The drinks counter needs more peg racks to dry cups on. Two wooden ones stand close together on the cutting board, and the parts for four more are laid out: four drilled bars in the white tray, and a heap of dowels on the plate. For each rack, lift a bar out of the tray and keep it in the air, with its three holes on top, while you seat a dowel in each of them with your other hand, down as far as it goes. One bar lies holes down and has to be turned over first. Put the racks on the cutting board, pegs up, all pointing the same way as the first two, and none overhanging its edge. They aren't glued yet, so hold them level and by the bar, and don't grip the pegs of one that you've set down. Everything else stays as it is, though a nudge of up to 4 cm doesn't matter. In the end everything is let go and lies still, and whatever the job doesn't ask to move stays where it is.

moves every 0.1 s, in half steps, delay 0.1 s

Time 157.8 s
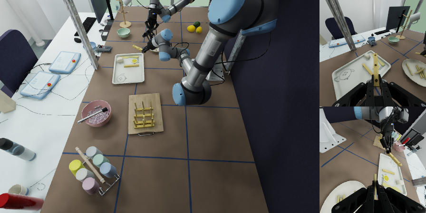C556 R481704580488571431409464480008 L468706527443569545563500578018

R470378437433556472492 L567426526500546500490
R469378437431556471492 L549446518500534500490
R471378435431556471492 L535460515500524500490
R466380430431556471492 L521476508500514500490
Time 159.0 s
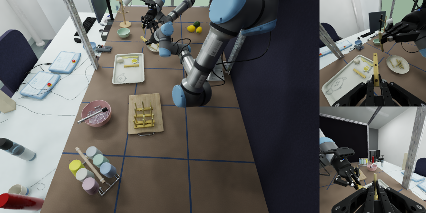C556 R467675552455525414411500546008 L479694531456569558580500560018

R491504483
R495502490
R497500495
hold
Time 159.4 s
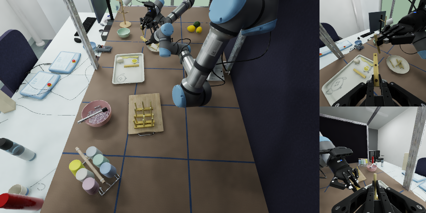C556 R466676549455525414411500546008 L479694531456569558580500560018

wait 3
R495504496
R490506493
R484510489
R479512486499502498492
R481510488
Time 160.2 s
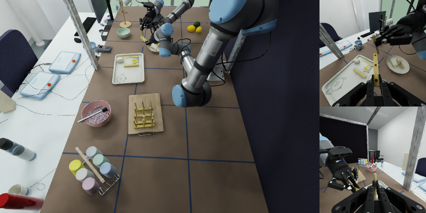C556 R465676548455525414412500547008 L479694531456569558580500560018

R482510489
R490510493
R493510496
R497510497
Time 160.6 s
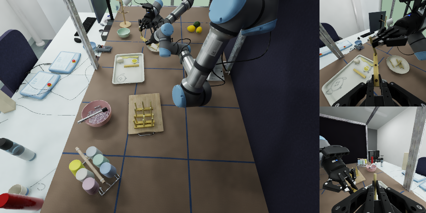C556 R462677547454524414412501547008 L478694531456568558580500560018

R499508498
R499508498
R501506498
R501506498
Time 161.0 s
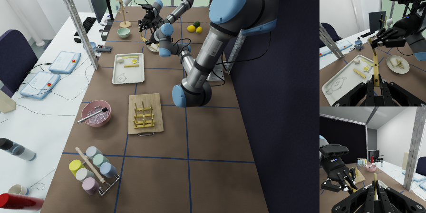C556 R462678546454524414412501547008 L478694531456569558580500560018

R501504498
R499504498
R499504498
R499504498
R499504498
R499504498
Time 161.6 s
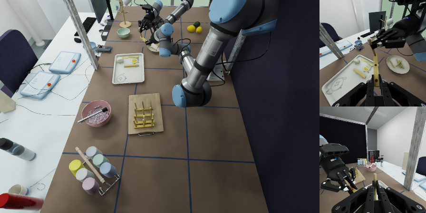C556 R462679546454524414412501547008 L478694531456569558580500560018

hold
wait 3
R503498503495500503492
R505498506491500504492
R505498510483500508492
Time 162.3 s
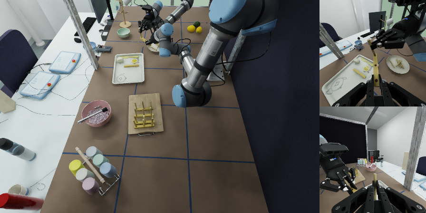C556 R462679546454524414412501547008 L478694531456569558580500560018

R507498512476500510492
R506498516473500513492
R508500517469500514492
R508500517469500512493
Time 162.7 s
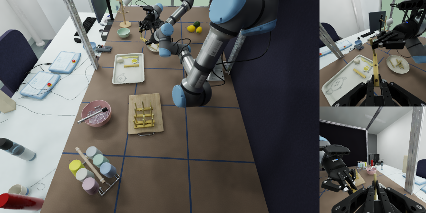C556 R463679547453515413412502547008 L479694531456569558580500560018

R508502517471500512493
R506504514474500511493
R506504514476500510492
R503504511483500508493
